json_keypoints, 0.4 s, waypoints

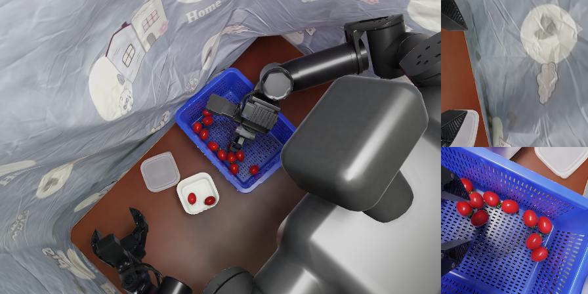R 279 -79 115, 10 10 -99, 35 -93 -6, 55. L 372 342 174, 79 -20 -58, -24 -97 1, 103. Camera 122 172 1273, 15 -16 -98, -73 -68 0
{"right": {"points": [266.8, -91.5, 233.4, 265.8, -44.0, 117.1, 292.1, -114.0, 112.4]}, "left": {"points": [277.1, 365.8, 244.0, 356.8, 282.0, 174.7, 386.5, 401.3, 173.7]}}

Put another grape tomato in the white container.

{"right": {"points": [276.5, -89.7, 152.5, 275.3, -42.1, 36.2, 301.4, -112.0, 31.4]}}
